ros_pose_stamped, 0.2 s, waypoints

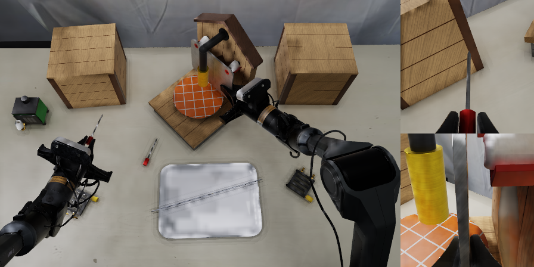R 496 -58 130, 73 66 -19, 67 -74 0, 4. L 339 278 133, 90 -13 -41, -28 -90 -33, 10. Camera 4 6 852, 45 0 -89, 0 -100 -1
right_pose: {position: {x: 0.4964, y: -0.0576, z: 0.1300}, orientation: {x: -0.720, y: -0.279, z: -0.593, w: 0.230}}
right_gripper: {position: 0.0044}
left_pose: {position: {x: 0.3391, y: 0.2782, z: 0.1326}, orientation: {x: -0.813, y: 0.214, z: -0.539, w: 0.060}}
left_gripper: {position: 0.0102}

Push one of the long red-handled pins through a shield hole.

right_pose: {position: {x: 0.4964, y: -0.0576, z: 0.1300}, orientation: {x: -0.721, y: -0.278, z: -0.593, w: 0.228}}
right_gripper: {position: 0.0000}
left_pose: {position: {x: 0.3445, y: 0.2525, z: 0.1529}, orientation: {x: -0.821, y: 0.188, z: -0.534, w: 0.075}}
left_gripper: {position: 0.0000}
